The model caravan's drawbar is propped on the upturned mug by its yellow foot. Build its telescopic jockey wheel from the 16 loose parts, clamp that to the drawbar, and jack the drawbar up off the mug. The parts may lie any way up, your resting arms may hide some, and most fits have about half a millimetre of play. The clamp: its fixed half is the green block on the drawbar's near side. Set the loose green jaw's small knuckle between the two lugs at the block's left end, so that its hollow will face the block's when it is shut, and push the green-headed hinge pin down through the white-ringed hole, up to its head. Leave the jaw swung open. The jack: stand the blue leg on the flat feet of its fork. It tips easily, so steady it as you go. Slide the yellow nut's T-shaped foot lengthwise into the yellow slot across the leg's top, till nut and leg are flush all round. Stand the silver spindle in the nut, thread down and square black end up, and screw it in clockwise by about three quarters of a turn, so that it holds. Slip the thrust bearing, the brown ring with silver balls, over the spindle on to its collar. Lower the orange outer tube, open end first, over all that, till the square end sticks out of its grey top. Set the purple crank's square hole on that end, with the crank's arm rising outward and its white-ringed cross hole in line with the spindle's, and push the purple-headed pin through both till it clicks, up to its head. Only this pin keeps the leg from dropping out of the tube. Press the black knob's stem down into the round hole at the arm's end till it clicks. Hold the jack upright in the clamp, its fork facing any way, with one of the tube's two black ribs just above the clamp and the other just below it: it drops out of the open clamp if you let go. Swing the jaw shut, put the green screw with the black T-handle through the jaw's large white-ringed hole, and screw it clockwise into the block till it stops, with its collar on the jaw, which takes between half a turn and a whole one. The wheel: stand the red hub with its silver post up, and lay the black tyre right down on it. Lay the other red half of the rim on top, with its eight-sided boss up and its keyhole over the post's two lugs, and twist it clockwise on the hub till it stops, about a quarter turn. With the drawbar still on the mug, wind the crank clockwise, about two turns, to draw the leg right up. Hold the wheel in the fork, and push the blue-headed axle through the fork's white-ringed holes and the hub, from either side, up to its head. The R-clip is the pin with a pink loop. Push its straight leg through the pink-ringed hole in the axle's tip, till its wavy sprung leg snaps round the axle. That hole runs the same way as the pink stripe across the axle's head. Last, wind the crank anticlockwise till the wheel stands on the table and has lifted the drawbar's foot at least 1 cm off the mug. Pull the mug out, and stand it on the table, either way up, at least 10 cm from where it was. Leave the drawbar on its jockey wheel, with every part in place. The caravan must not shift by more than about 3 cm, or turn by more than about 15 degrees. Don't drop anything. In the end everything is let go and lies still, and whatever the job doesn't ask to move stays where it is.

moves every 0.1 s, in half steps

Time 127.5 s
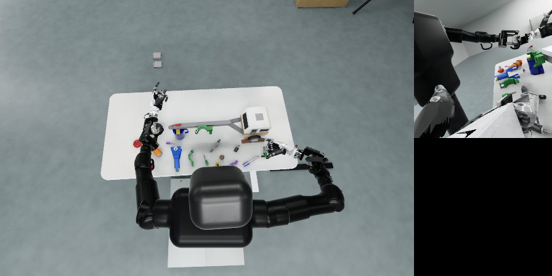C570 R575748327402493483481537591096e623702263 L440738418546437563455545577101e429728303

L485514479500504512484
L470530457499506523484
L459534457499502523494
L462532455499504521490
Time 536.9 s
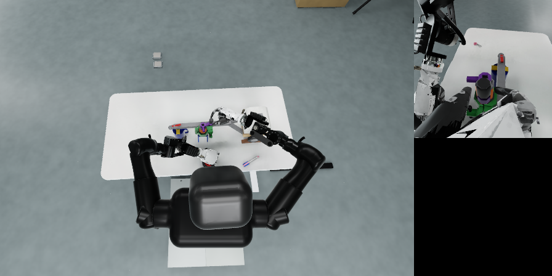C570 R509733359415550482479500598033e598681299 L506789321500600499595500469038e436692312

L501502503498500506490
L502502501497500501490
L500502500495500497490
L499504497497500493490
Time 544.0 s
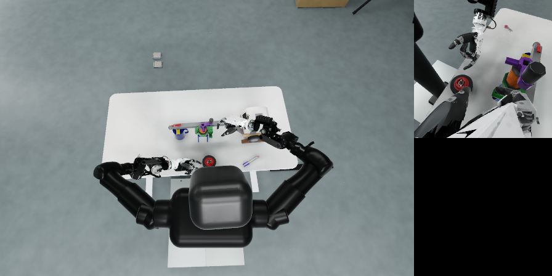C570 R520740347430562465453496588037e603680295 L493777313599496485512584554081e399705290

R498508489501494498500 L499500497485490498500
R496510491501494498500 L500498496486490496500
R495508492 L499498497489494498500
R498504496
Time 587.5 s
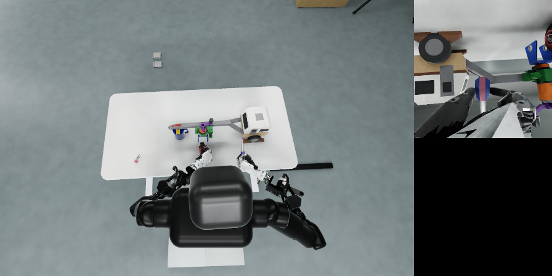C570 R553763326481545587402494482019e610729228 L499787333493581558598495519024e424757256

R473488530522470481490
R471490531521470482490 Le491494513
R469492530520472484490 Le490494515
R472492532522472481490 L498498503
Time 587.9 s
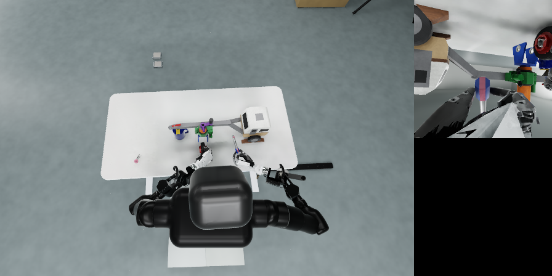C570 R546762331467537587408509461019e615728243 L500787333493581558598495519024e423756258

R471494534522472481490e522474585
R475494536522472481490
R480492539524474477490
R476498534521474478490
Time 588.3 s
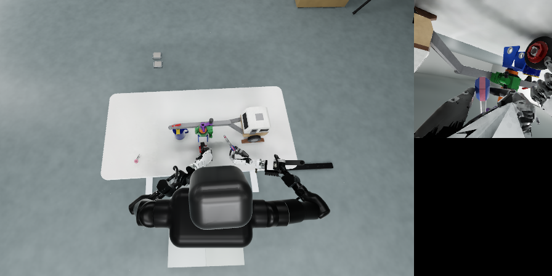C570 R540764336454532583420527446019e617724258 L499787333493581558598495519024e423756258

R480500532521474478490
R483498534522476476490
R486502534522478473490
R485504531519478474490e492464564
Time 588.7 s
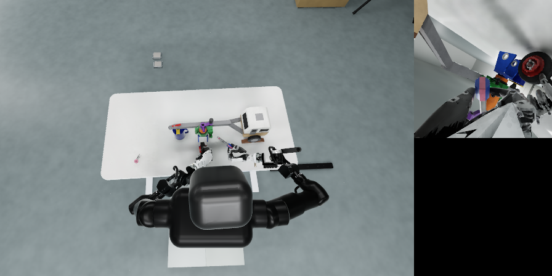C570 R536767340446531578437547438019e617719270 L499787333493581558598495519024e423756258

R487506527519478474490e490464560
R491502532522480473490
R493508529518482471490
R492518521517482470490e483468549
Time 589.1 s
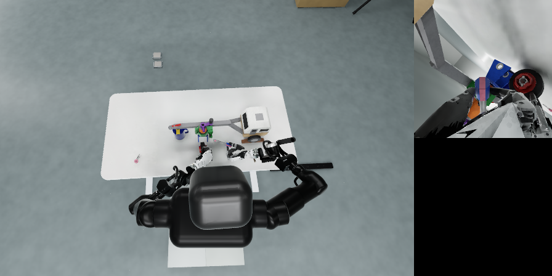C570 R534771344442535573458564436019e614714280 L499787333493581558598495519024e423756258

R494512525518484469490
R496510526519486467490
R496516521518488469490
R495518518519488470490
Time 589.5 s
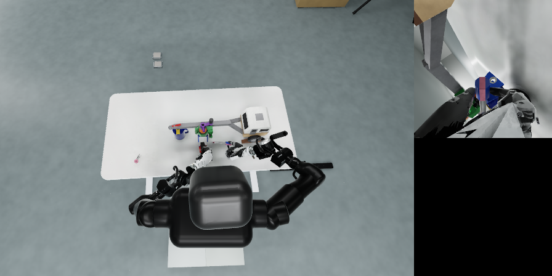C570 R534776348445540573481579441019e611709288 L499787333493581558598495519024e423756258

R495520516522492469490
R494522513524496470490
R494526517516496479490e476488530
R493526526510498488490e472482537
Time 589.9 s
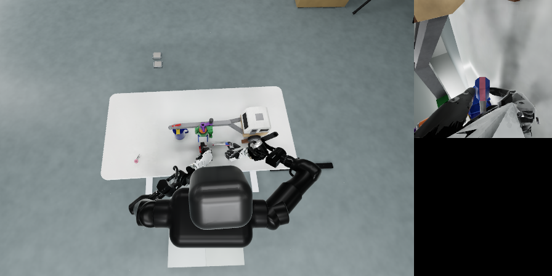C570 R534782350450542576498587451019e607708292 L499787333493581558598495519024e423756258

R494508551510500495490
R493510545
R496514536
R497508519e479480522
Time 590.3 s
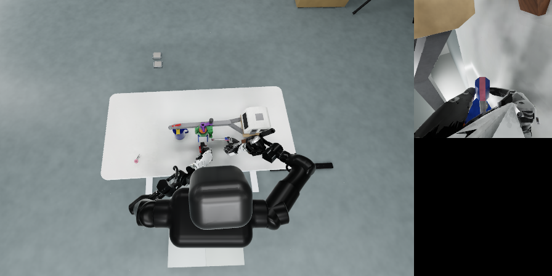C570 R534784357451540577499588453019e603708297 L499787333493581558598495519024e423756258

R498506515e479474522
R492492528
R494498525
R499506513
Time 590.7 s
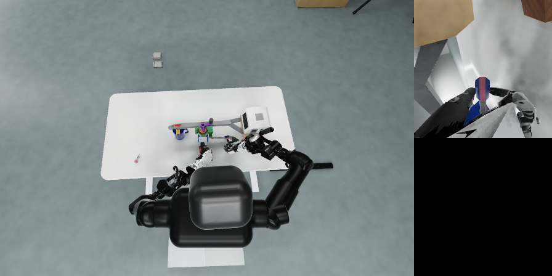C570 R534786361451540577499588453019e599705300 L499787333493581558598495519024e423756258

R499504513e482484517
R497504512e479480518
R492494521
R495498516
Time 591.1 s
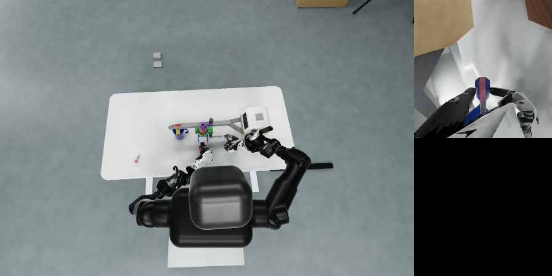C570 R534787363451540578499589454019e596704303 L499787333493581558598495519024e423756258

R498502506
hold
hold
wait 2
L499500509
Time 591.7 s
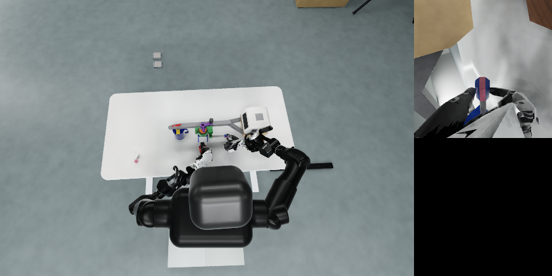C570 R534787363451540577499589454019e596704303 L499787333493581558598495519024e423756258

L500500519502500501490
L499498523506500502490
L502498523506500502490
L502500520
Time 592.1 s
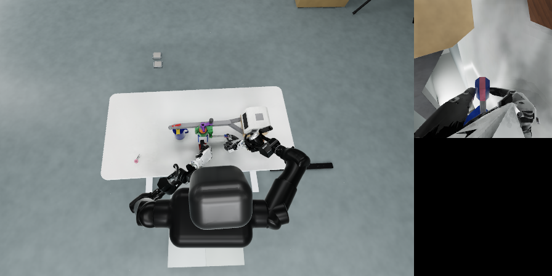C570 R534787363451540577499589454019e596704303 L499788338492580560598496519024e423756260

L502498515504500500490
L502498511507500500490
L502500508507502500490
L504502505
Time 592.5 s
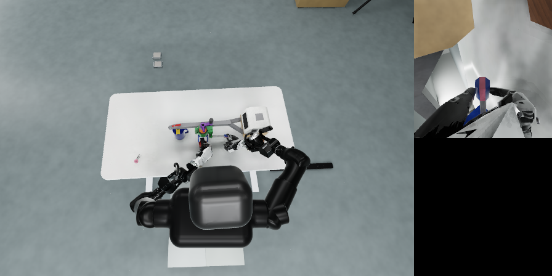C570 R534787363451540577499589454019e596704303 L499787340492577563598495519024e424756261

L503502502
L505500503
L507498504
L504498505
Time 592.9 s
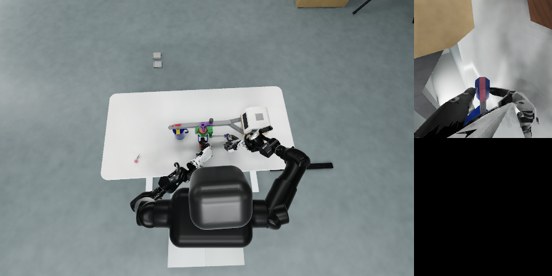C570 R534787363451540577499589454019e596704303 L500788341492577563598495519024e424756261

L502500504
L501500506502500501490
L503500507
L501498506504502500490
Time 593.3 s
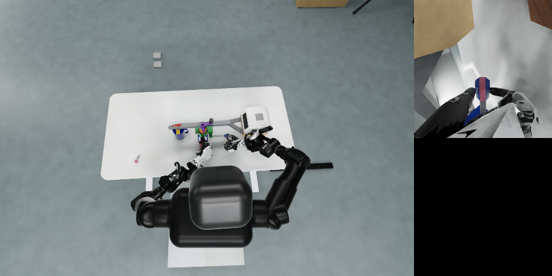C570 R534787363451540577499589454019e596704303 L500788342492577564598496518024e424756262

L498498506507506500490
L497500505506506502490
L495504504503506502490
L495502504504506500490
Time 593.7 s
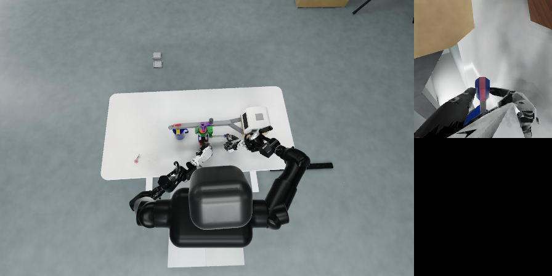C570 R534787363451540577499589454019e596704303 L500788343494574567599495514024e423755262

L494502506504506500490
L495502504
Le505504492
Le508506491
